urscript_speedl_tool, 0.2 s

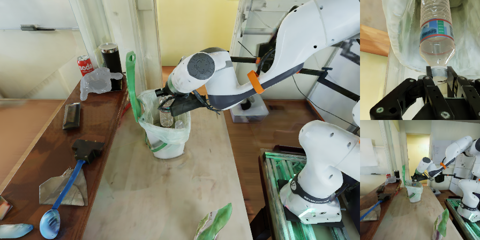R -56 477 657, -32 71 63, -89 0 -45, 29. Camera 726, 0 69 72, 100 0 0

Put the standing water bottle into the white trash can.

speedl(in_tool([0.014, -0.004, 0.011, -0.02, 0.00, 0.01]), a=5)
rq_move(236)
